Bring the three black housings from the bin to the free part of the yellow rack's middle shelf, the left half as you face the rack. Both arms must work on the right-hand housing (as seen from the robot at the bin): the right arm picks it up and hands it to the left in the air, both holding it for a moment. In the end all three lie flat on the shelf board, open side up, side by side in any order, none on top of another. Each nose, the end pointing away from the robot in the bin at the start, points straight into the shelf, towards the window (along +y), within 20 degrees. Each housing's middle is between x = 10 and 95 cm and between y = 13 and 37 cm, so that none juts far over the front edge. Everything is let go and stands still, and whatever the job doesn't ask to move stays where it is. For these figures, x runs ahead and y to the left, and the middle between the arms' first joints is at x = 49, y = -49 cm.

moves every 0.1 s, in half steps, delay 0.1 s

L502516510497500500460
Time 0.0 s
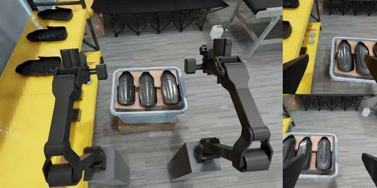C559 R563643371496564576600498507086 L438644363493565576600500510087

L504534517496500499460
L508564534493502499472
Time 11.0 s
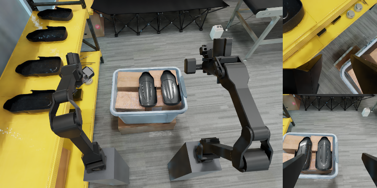C559 R563643371496564576600498507086 L414688375467588535568496573044

L631526557497542503500
L629536556499542501500
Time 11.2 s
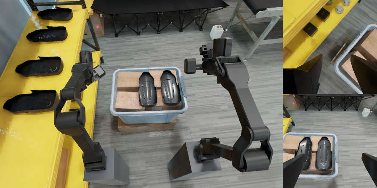C559 R563643371496564576600498507086 L427691381472588538578497563044

L628542555500540503500
L625556552501538501500
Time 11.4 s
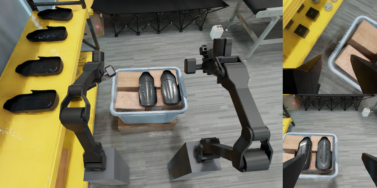C559 R563643371496564576600498507086 L440695386477588542586498551044

L620564548500538500500
L613578544499536501500
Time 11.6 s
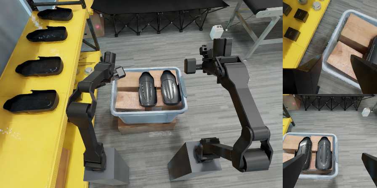C559 R563643371496564576600498507086 L452701391483588545592498539044

L613584541500534500500
L607592539500532500500
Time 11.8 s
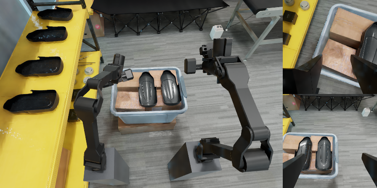C559 R563643371496564576600498507086 L463710395488588546596499528044

L604594539500530500500
L593604537500526500500
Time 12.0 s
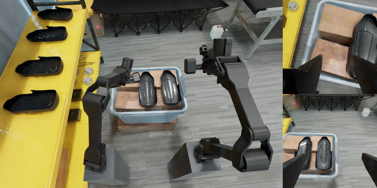C559 R563643371496564576600498507086 L474720399493588547598498517044

L584610537500524500500
L561608533500516500500
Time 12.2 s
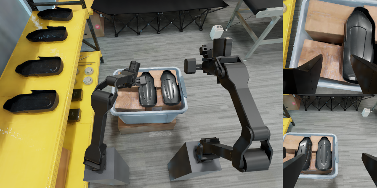C559 R563643371496564576600498507086 L482731402497588547600498509044

L541604529500510500500
L521578519
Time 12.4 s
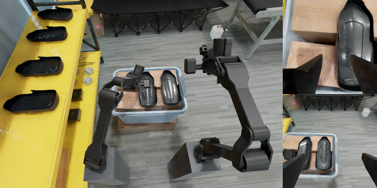C559 R563643371496564576600498507086 L487741405499588547600498505044

L511554512
L504524504
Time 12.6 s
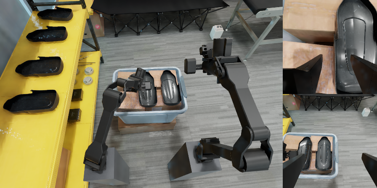C559 R563643371496564576600498507086 L488747406499588547600498505044

L501508501
hold
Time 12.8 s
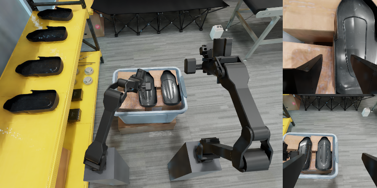C559 R563643371496564576600498507086 L488748406500588547600498505044

hold
L499514507
L500528516
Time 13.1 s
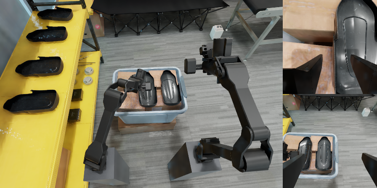C559 R563643371496564576600498507086 L488749407500588547600498505044

L499552523500502500500
L497570527
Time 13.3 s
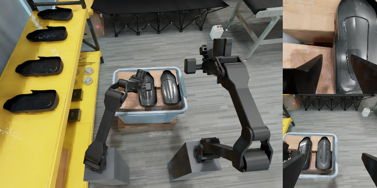C559 R563643371496564576600498507086 L488753409499588548600498505044

L500568518
L499554513
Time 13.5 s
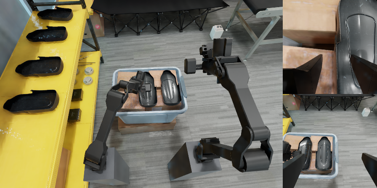C559 R563643371496564576600498507086 L488761411500588547600498504044

L499540507500502500483
L501532508500502500483
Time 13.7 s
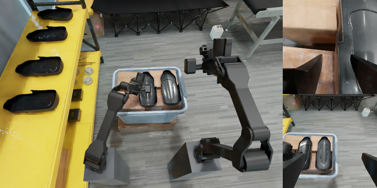C559 R563643371496564576600498507086 L488765412500588547600498504031

L500520503500500500469
L500508500500500500480
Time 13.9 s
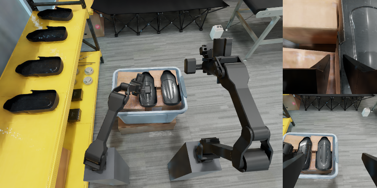C559 R563643371496564576600498507086 L488767412500588547600498503014

L500502500500500500486
hold
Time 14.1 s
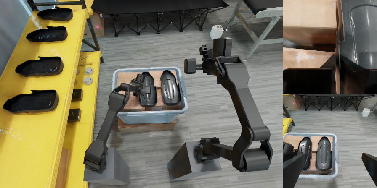C559 R563643371496564576600498507086 L488768412500588547600498503004

hold
hold
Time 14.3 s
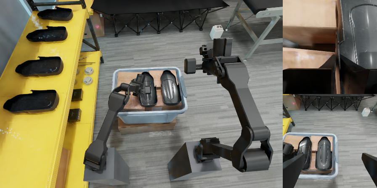C559 R563643371496564576600498507086 L488768412500588547600498503004

L500480500
L500464500
L500432500
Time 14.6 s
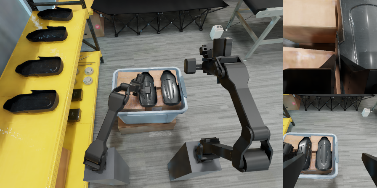C559 R563643371496564576600498507086 L488765412500588547600498503004

L499410499
L494398495
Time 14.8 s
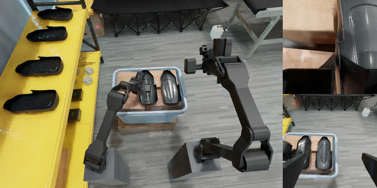C559 R563643371496564576600498507086 L488756412500588547600498503004

L491396492
L491422492
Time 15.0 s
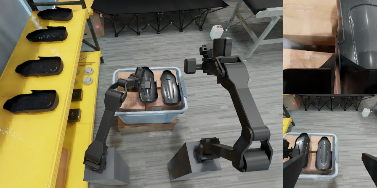C559 R563643371496564576600498507086 L487746411500588547600498503004

L494444492
L497476495
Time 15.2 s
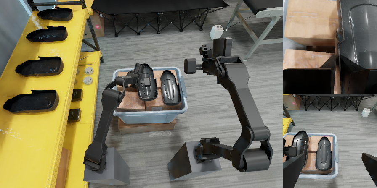C559 R563643371496564576600498507086 L486740411500588547600498504004

L498492496
hold
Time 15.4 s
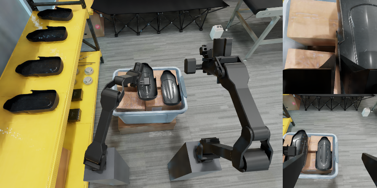C559 R563643371496564576600498507086 L486739410500588547600498504004

hold
hold
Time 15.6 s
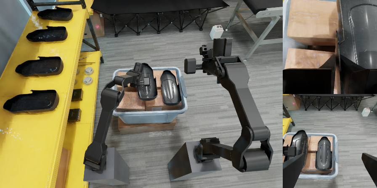C559 R563643371496564576600498507086 L486739410500588547600499503004

hold
L491482498500498500497
L484468494500496500497
L468438488500490500497
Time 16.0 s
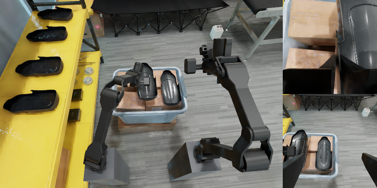C559 R563643371496564576600498507086 L485736410499588547600499504004

L456418480499488499497
L443392474500484500497
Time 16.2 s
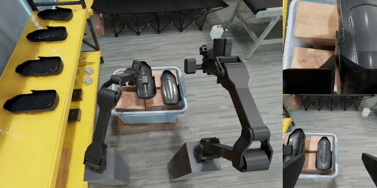C559 R563643371496564576600498507086 L481728408498588547600498508004

L437382471500480500497
L431382463500478500497
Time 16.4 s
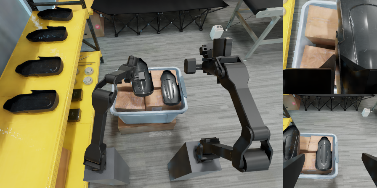C559 R563643371496564576600498507086 L474716406494588547599498515004

L424388459499478499497
L415400451499474499497
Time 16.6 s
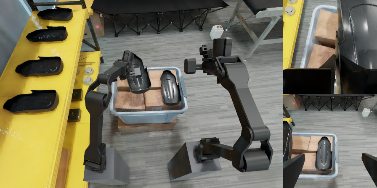C559 R563643371496564576600498507086 L467704402491588546597498522004

L409408443499472501497
L402424432499470501497
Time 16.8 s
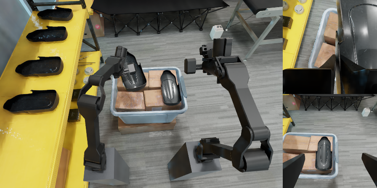C559 R563643371496564576600498507086 L458694397487589545595498532004

L398434425500470500497
L393454418499468499497
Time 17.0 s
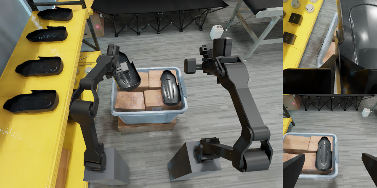C559 R563643371496564576600498507086 L448687389482589543591498542004

L392466414499466499497
L390482410499466499497
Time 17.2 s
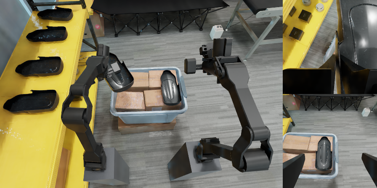C559 R563643371496564576600498507086 L437683381478589540585498552004

L391490409499466499497
L391498409500466500497
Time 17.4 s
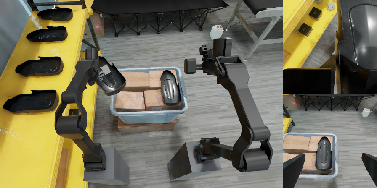C559 R563643371496564576600498507086 L426682372473589537579498562004

L392500407500466500497
R500516506500500500460 L392502407499466499497
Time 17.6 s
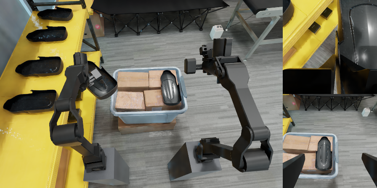C559 R563643371496564576600498507086 L415682363469589534570498571004

R501532511499500501460 L391498409499466499497
R503562521497500500471 L392500407499466499497
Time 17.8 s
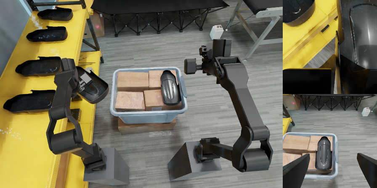C559 R564647372496565576600498507050 L404682353466589529561497579004

R503582530497500500493 L392500407500466500497
R505608539496500502509 L392500407500468500497
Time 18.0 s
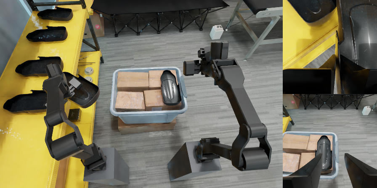C559 R564655375497566575600498506046 L393682344463589525551498586004

R504620544 L392500407501468499497
R504626547496500502500 L392502407500466497497
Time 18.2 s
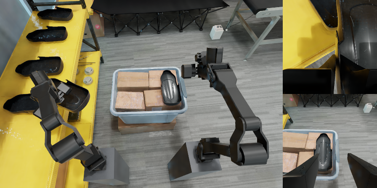C559 R564667379496567574600499506042 L382681334460589521541497591004

R503626545 L393500410500466497497
R504626544496500502500 L391500409500468500497
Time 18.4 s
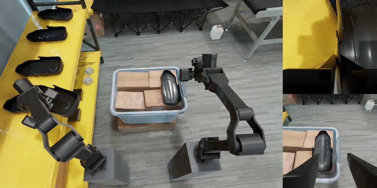C559 R565680384496568573600499506042 L371682325459590516529497596004

R504628544 L391500409500468500497
R506626545496500502500 L393512410500468500497
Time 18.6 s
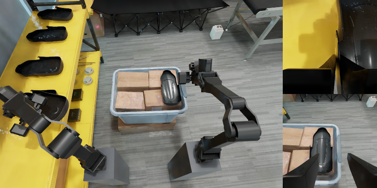C559 R565693388496569572600500506042 L360682316457590511519497598004

R506626545496500502500 L394520411501468499497
R503626542 L413560423501474499497
